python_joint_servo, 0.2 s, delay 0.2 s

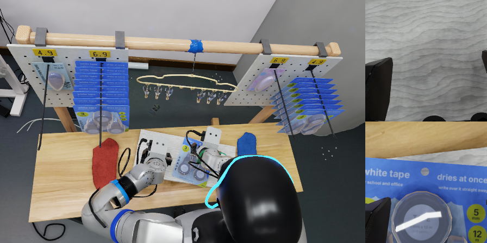R joints -30 -3 23 1 68 41 -73, 291 -63 64, 53 -17 -83, -27 -96 2, 64. L joints -29 49 -45 -16 -77 31 46, 272 103 66, 63 -14 -77, -21 -98 0, 63. Camera -5 194 939, 41 -19 -89, -4 -98 19
right.servo_j([-0.528, -0.061, 0.405, 0.015, 1.183, 0.719, -1.273])
right.gripper.move(0.064)
left.servo_j([-0.513, 0.849, -0.787, -0.278, -1.351, 0.543, 0.803])
left.gripper.move(0.063)

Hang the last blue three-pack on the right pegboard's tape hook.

right.servo_j([-0.560, -0.028, 0.413, 0.053, 1.194, 0.731, -1.283])
left.gripper.move(0.064)
